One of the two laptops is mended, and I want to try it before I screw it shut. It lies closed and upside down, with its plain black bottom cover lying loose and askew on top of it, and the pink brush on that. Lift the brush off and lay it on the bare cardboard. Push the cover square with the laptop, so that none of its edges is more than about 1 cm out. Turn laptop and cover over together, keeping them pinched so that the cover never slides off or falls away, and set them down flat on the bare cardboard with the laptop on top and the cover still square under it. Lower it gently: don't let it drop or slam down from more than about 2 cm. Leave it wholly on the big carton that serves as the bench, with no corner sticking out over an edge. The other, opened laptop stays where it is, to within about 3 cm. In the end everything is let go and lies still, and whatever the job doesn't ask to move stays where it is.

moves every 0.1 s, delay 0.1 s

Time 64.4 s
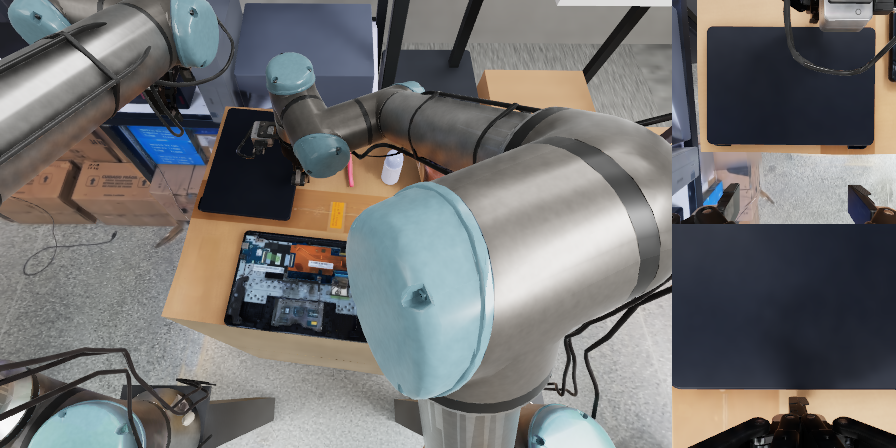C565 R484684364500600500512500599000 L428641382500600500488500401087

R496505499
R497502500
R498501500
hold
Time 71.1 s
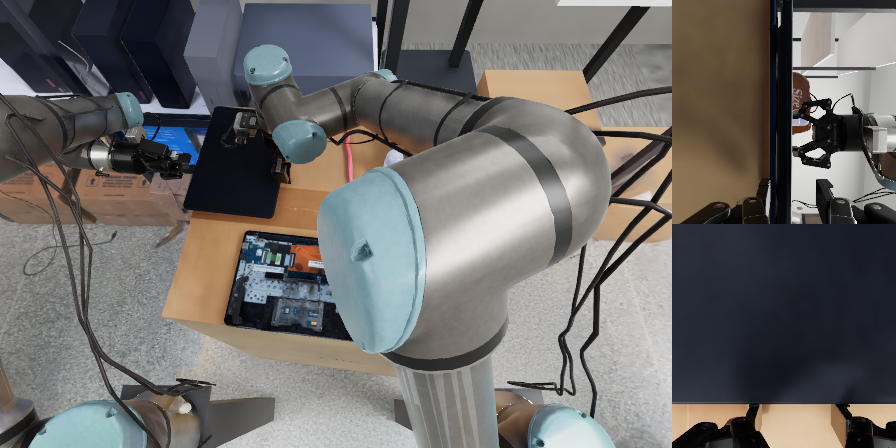C565 R474687372500600500512500599060 L419682374599500488500400500041

L506498499
L506499500
L506499500
L506499500
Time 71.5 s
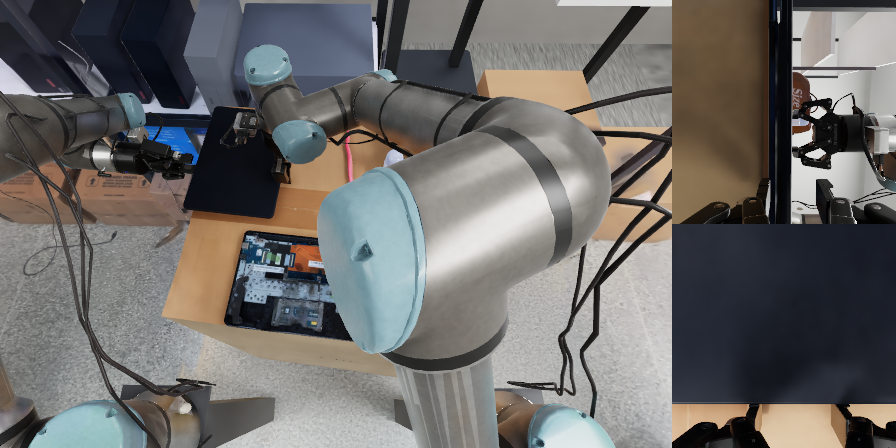C565 R474687372500600500512500599060 L420682374599500488500400500041

L506498499
L506498499
L507499499
L507499499
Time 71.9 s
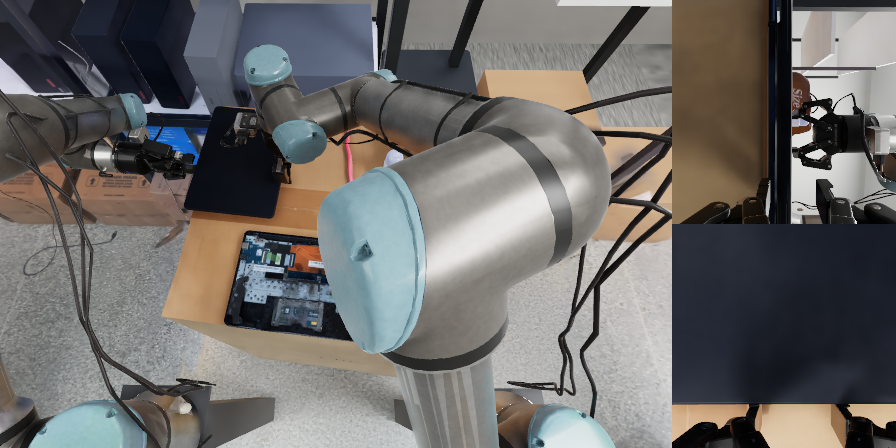C565 R474687372500600500512500599060 L421682374599500488500400500041

L506499499
L505499499
L504499500
L504499500
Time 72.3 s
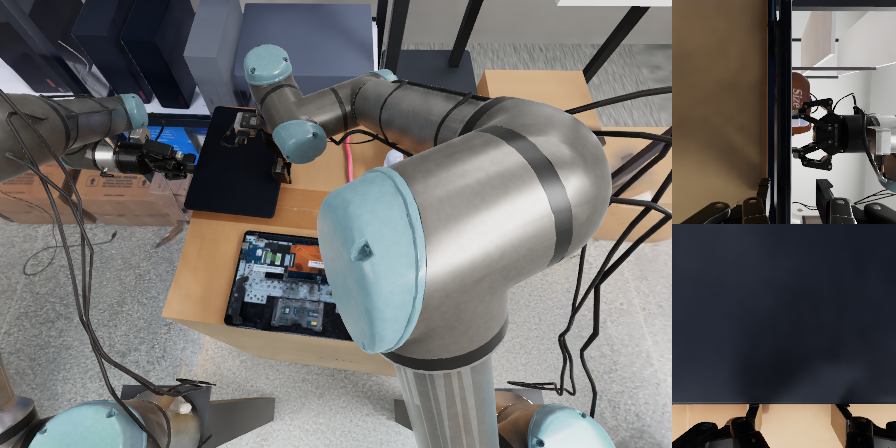C565 R474687372500600500512500599060 L422682373599500488500400500041

L503499500
L503499500
L502499500
L502499500
L502499500
L502499500
L502499500
L502499500
L502499500
L502499500
R504493500 L495499501
R507486499 L487499502
R509468499 L486496509
R510452499 L486493515
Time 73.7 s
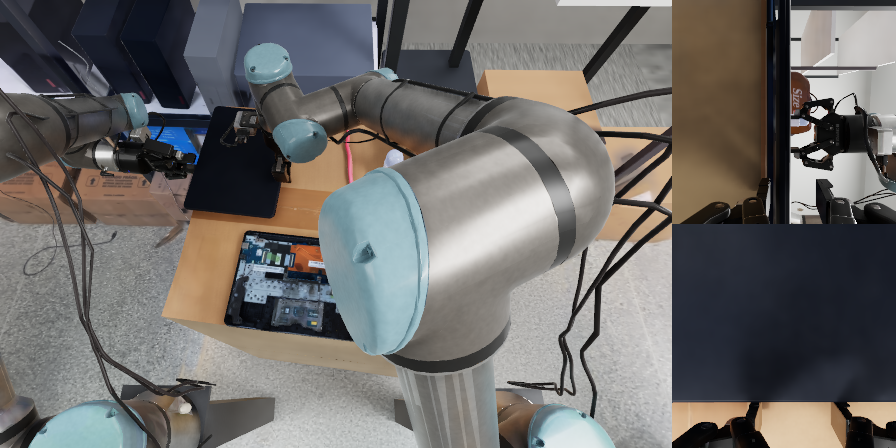C565 R475685372500600500512500599060 L421682374599500488500400500041

R514436496 L491489523
R518424494 L496486528
R531423487 L502488523
R543425480 L507491517
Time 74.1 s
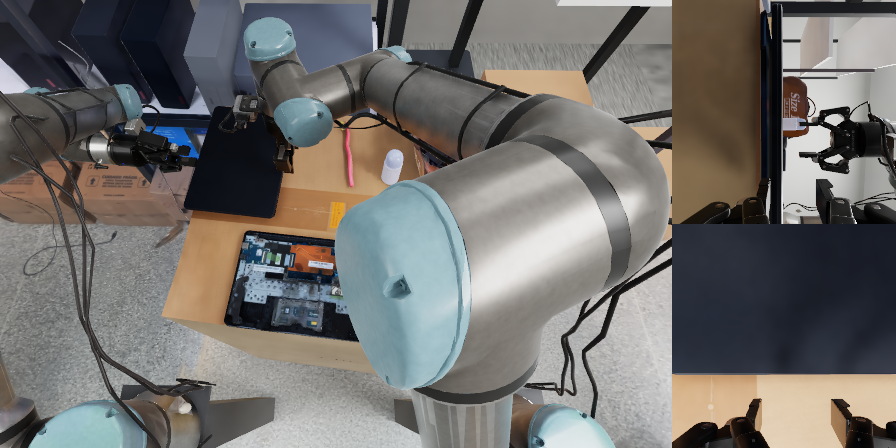C565 R478669371500600500512500599060 L418679379599500488500400500041

R554431473 L510495510
R562436467 L510497505
R567440465 L509499502
R569442464 L508499501
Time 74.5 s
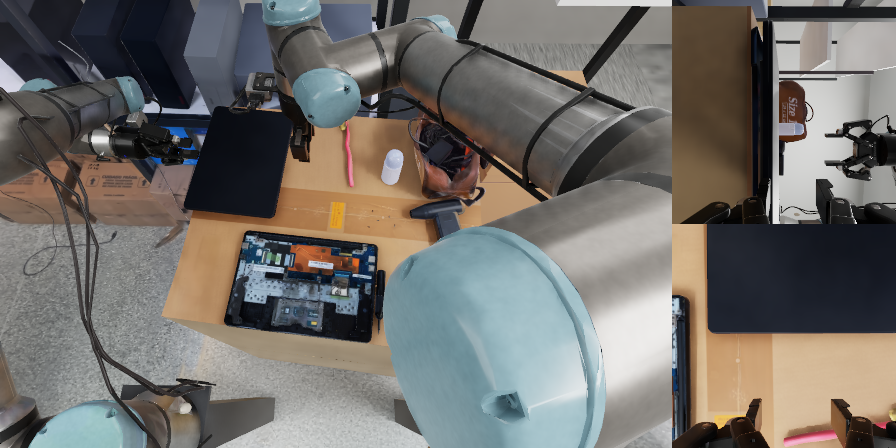C565 R491653365500600500512500599060 L420678382599500488500400500041

R570443463 L507499500
R570443463 L507499500
R570444463 L507498500
R569444463 L508499499
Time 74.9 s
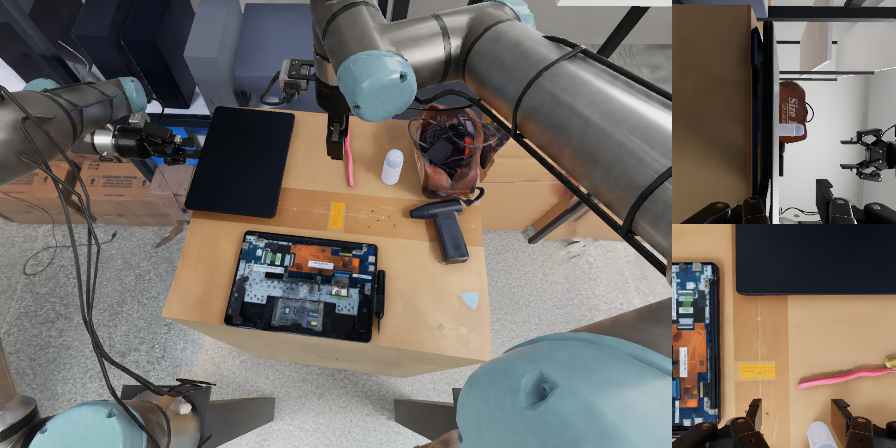C565 R508638356500600500512500599060 L421678382599500488500400500041

R562450466 L508499499
R554456470 L508499499
R538470478 L508499499
R525481486 L507498499
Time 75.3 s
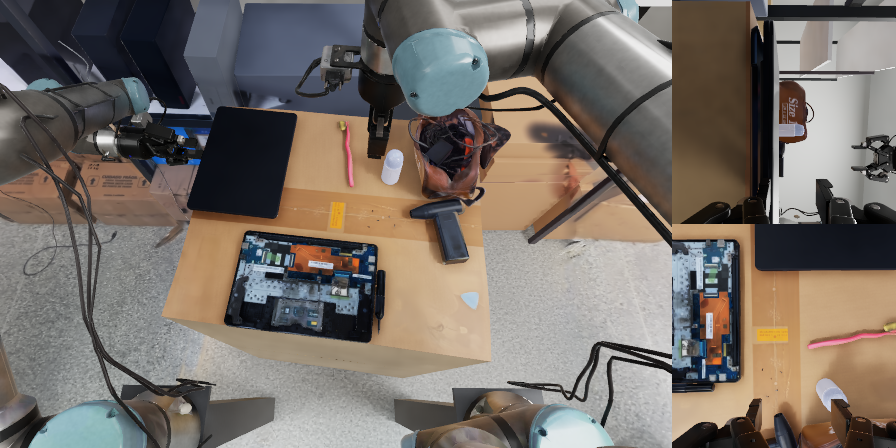C565 R522626349500600500512500599060 L423678382599500488500400500041

R514490492 L507498499
R507496496 L507498499
R504498498 L507499499
R502500499 L508499499
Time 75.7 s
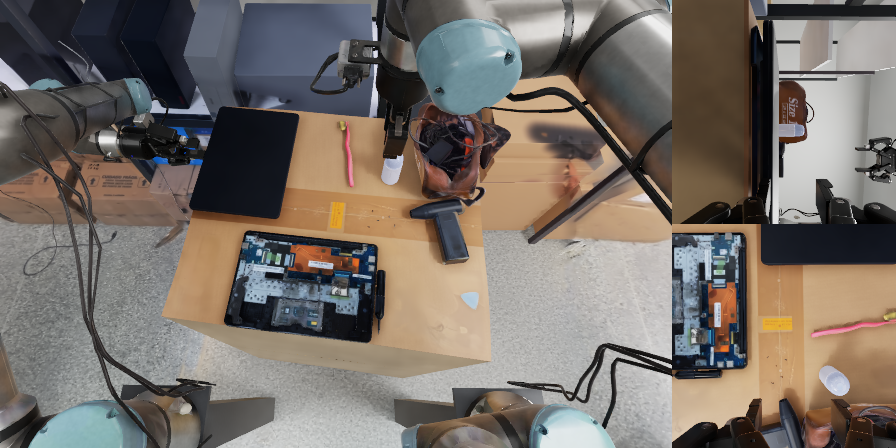C565 R525624347500600500512500599060 L424678381599500488500400500041

L508499499
L508499499
L508499499
L508499499
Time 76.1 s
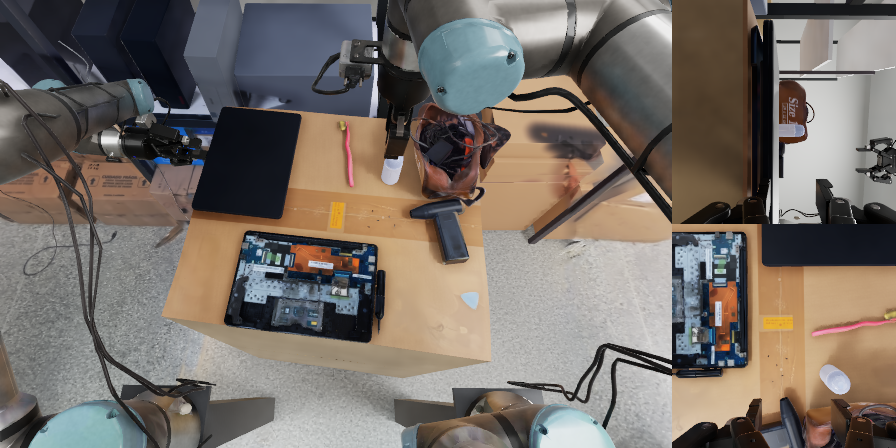C565 R525624347500600500512500599060 L425678381599500488500400500041

L507499499
L507499499
L507499499
L507498499
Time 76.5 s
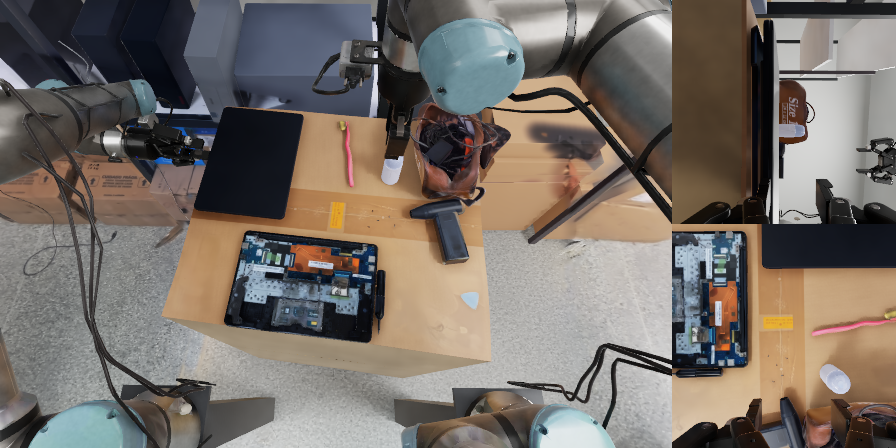C565 R526624347500600500512500599060 L427678381599500488500400500041

L508498499
L508498499
L506498500
L505499500
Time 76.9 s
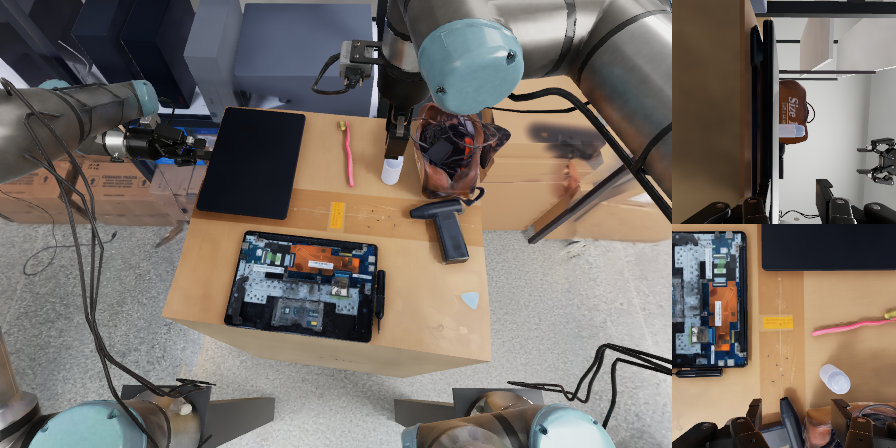C565 R525624347500600500512500599060 L428678381599500488500400500041

L504499500
L503499500
L502499500
L502499500
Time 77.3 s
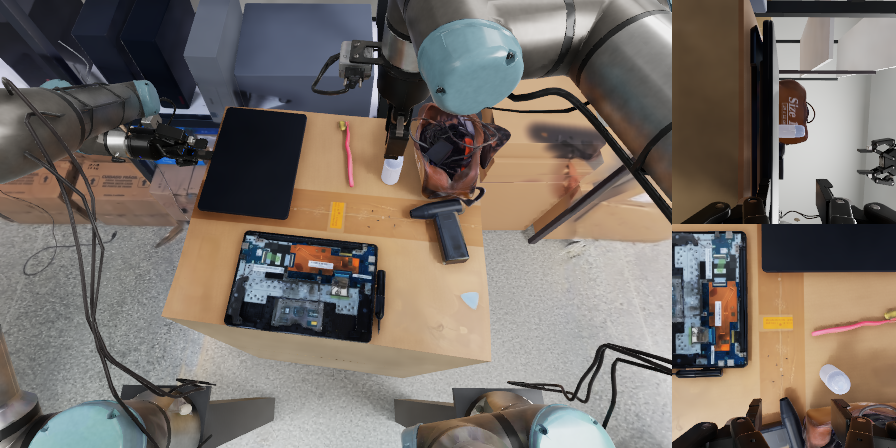C565 R525624347500600500512500599060 L429678381599500488500400500041

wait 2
L491498501500501501500
L480497502501501501500
L468491503506506505500
L459486504511510509500
L461483503518516515500
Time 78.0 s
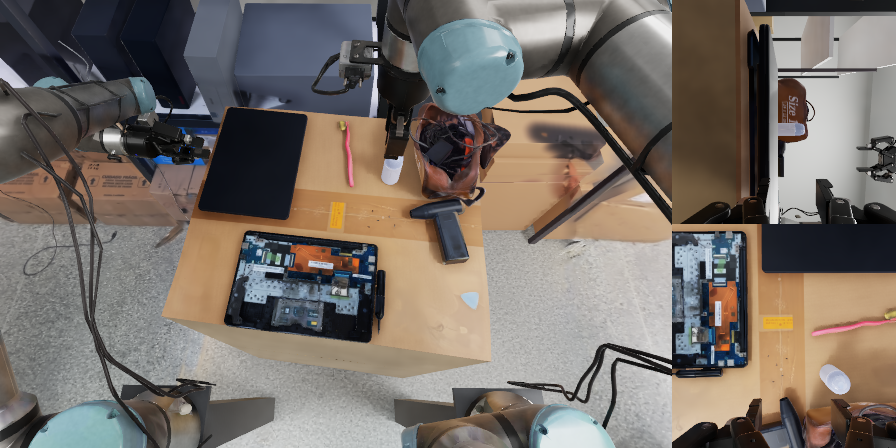C565 R525624347500600500512500599060 L424677381599502485502400498041

L464480502524521520500
L472480502530526524510
L479481502534530527510
L485481502536532529516
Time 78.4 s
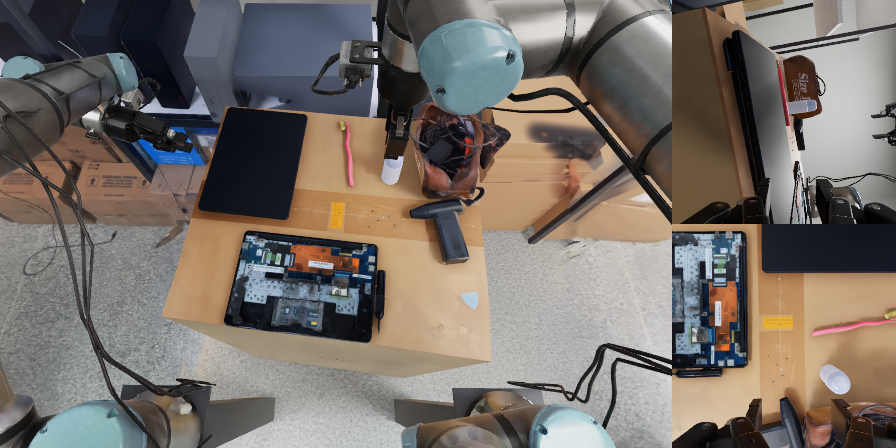C565 R525624347500600500512500599060 L417672381593522470515404475041

L488482503538533530516
L489482503538533530516
L490482503538533530512
L490482503538534530515
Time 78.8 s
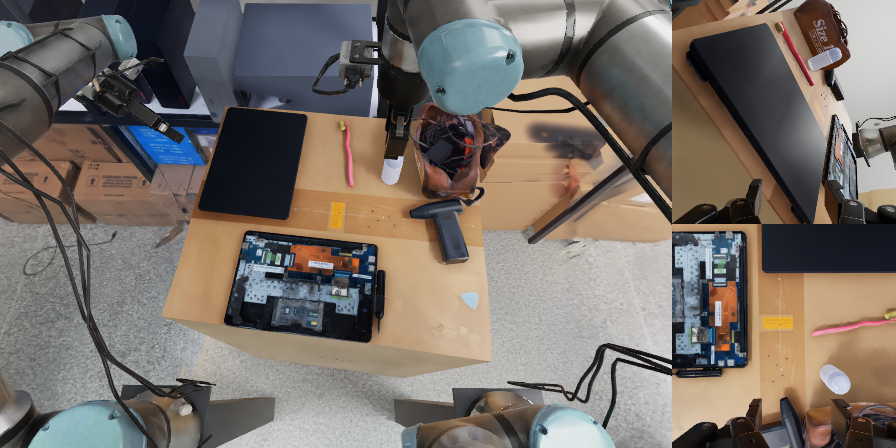C565 R525624347500600500512500599060 L414668382573554458525422442057

L490481504538534530513
L490481504539534530515
L490480505539534530513
L491480505538533530514
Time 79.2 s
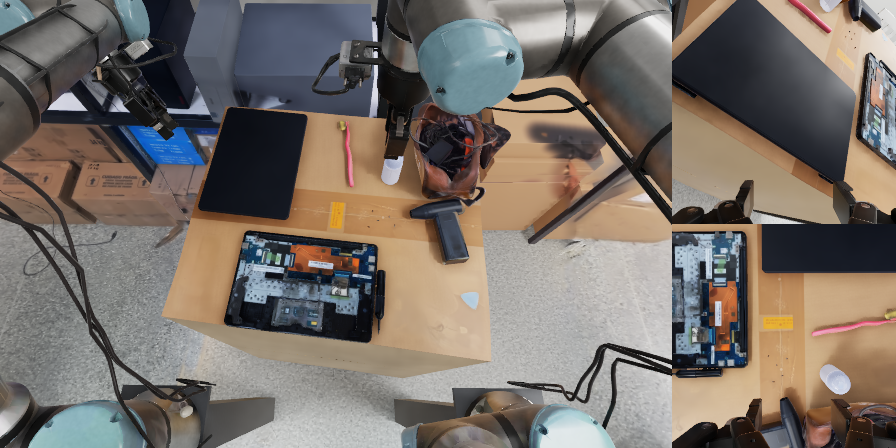C565 R525624347500600500512500599060 L412664382544582464519452415070

L491480505537533530512
L492481505534530527512
L492482504531527524509
L494485504525522520508
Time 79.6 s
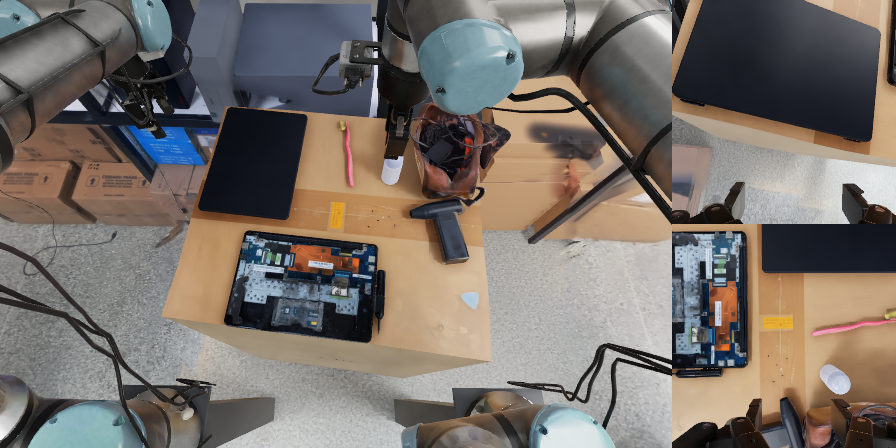C565 R525624347500600500512500599060 L411659383515597483502483402082

L495487503521518516507
L496491502514512511500
L497494501509508507500
L498497501505504504500
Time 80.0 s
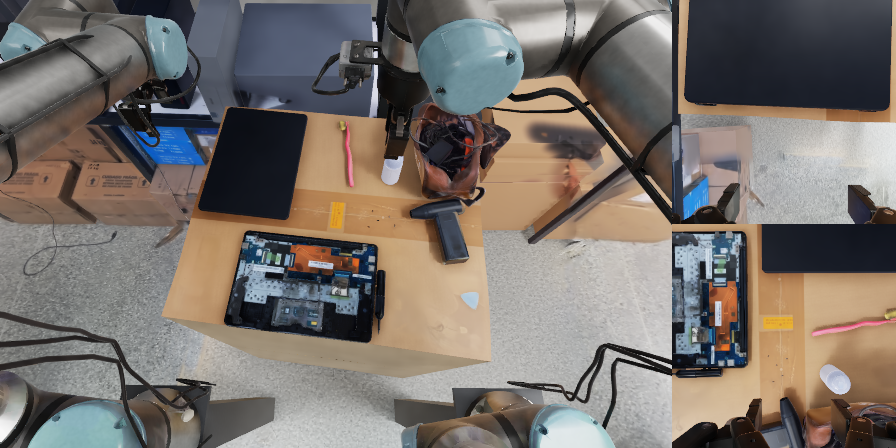C565 R525624347500600500512500599060 L410656384501600498489499401088

L498499500502502502500
hold
hold
hold
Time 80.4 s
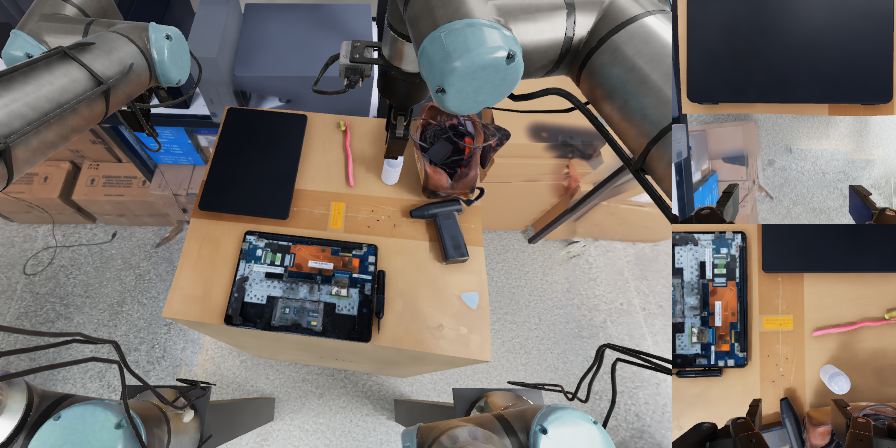C565 R525624347500600500512500599060 L409656384500600500488500401088

hold
hold
hold
hold
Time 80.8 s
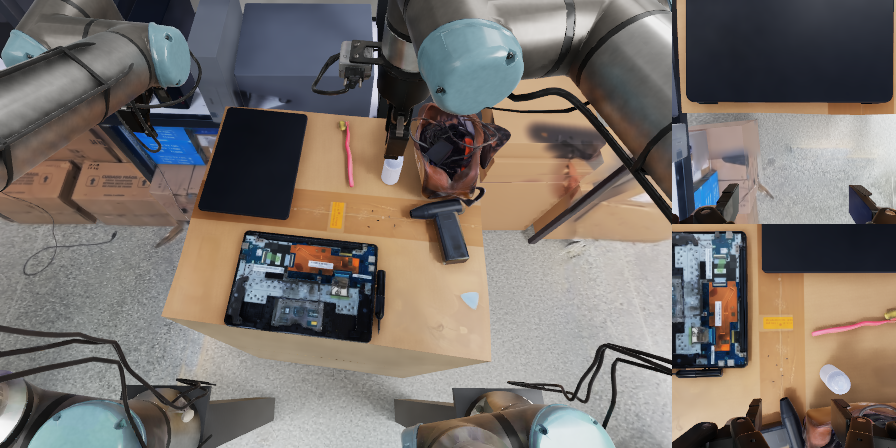C565 R525624347500600500512500599060 L409656384500600500488500401088

hold
hold
hold
hold
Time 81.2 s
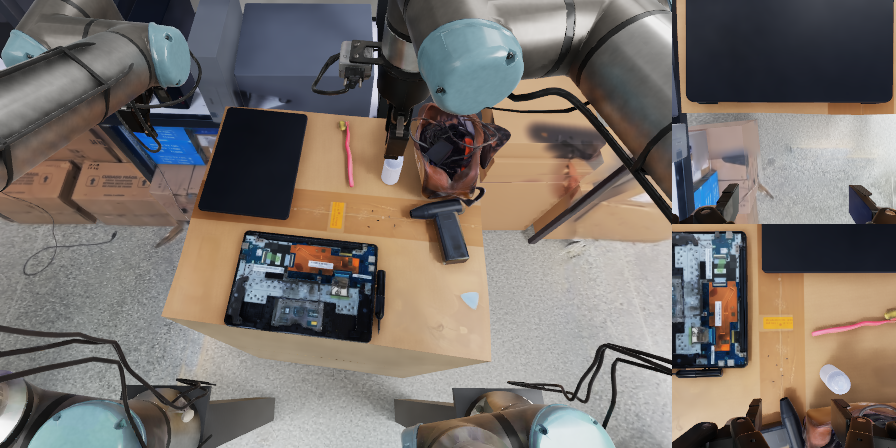C565 R525624347500600500512500599060 L409656384500600500488500401088

hold
hold
hold
hold
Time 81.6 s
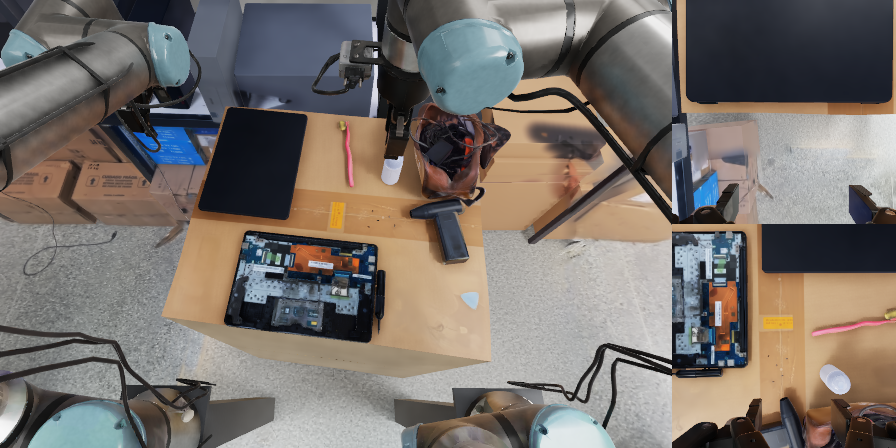C565 R525624347500600500512500599060 L409656384500600500488500401088

done
